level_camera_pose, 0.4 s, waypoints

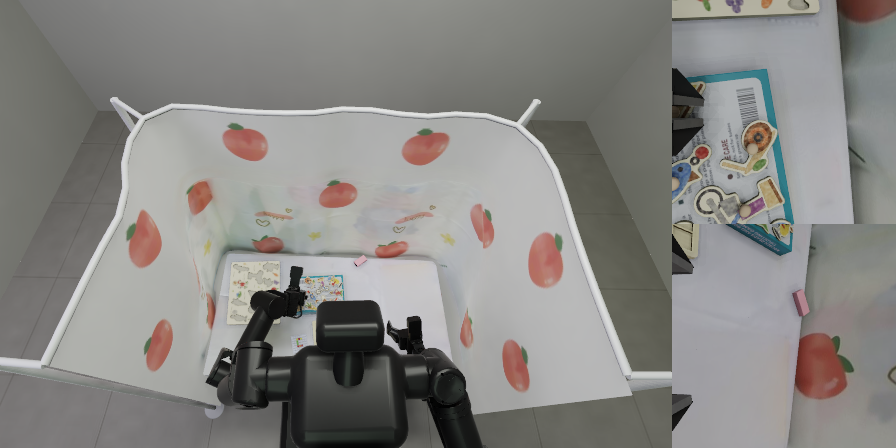R 266 1353 365, -13 59 80, 99 1 15, 86. L -137 1440 508, 7 88 48, 99 0 -14, 10. Camera 1499, 1 86 51, 100 -1 0
R566838341487559580599501515086 L466860377507588548599500486010

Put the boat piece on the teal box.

L465860377507588548599500486005
